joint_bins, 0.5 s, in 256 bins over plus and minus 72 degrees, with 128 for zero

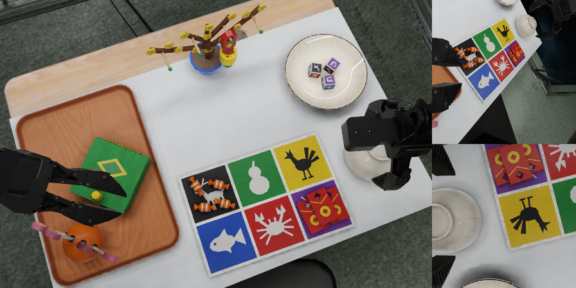R joints -50 -69 80 -124 0 51 57, 352 -271 59, 1 5 -100, 100 6 1, 108. L joints -122 99 -145 -124 25 -8 -61, 240 202 207, -12 -70 -71, -95 29 -13, 25. Camera 150 39 877, 26 0 -96, -1 -100 0

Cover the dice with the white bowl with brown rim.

126 128 130 131 132 126 132 254 128 128 128 128 128 128 128 58
